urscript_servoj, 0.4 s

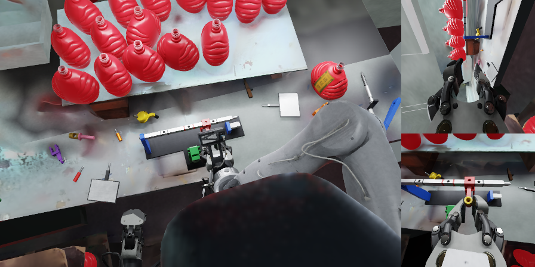R joints 4 -79 -51 -107 89 39 -79, 434 -67 124, 88 3 -48, 1 -100 -4, 17. L joints 65 -28 10 -120 160 33 -68, 272 186 151, 95 -26 -17, -17 2 -98, 23. Camera 163 35 1042, 31 -8 -95, -26 -97 0
servoj([0.0721, -1.3732, -0.8876, -1.8754, 1.5530, 0.6804, -1.3871]) # right
rq_move(218) # right
servoj([1.1313, -0.4846, 0.1762, -2.0873, 2.7943, 0.5766, -1.1949]) # left
rq_move(206) # left

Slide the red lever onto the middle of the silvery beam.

servoj([0.0732, -1.4173, -0.8847, -1.8497, 1.5786, 0.6721, -1.3878]) # right
rq_move(255) # right
rq_move(204) # left
